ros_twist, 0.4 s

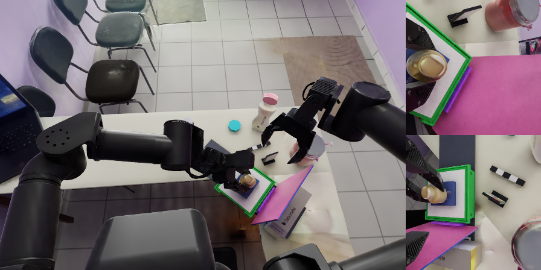R 361 -312 213, -26 23 -94, -66 -75 0, 84. L 311 -233 87, -8 -63 -77, -99 14 -1, 46. Camera 81 -72 919, 45 -2 -89, -4 -100 0

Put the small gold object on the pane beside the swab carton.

right_twist: {linear: {x: 0.000, y: 0.000, z: 0.000}, angular: {x: 0.00, y: 0.00, z: 0.00}}
right_gripper: {position: 0.084}
left_twist: {linear: {x: -0.002, y: -0.002, z: -0.009}, angular: {x: 0.00, y: 0.01, z: 0.00}}
left_gripper: {position: 0.001}
